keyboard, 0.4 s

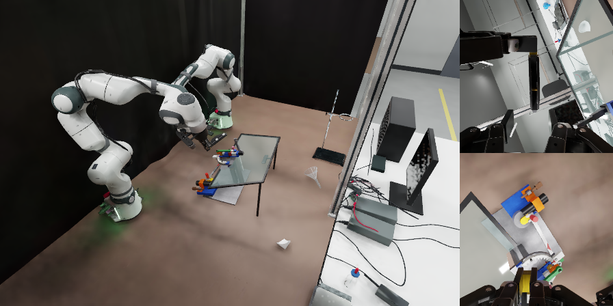R -117 765 1079, 18 92 34, -62 -16 77, 12. L -106 732 1186, 80 7 -60, 17 92 34, 46. Camera 1122, 0 60 80, 100 0 0

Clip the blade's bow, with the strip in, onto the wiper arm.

R> s1 x12 L> x1
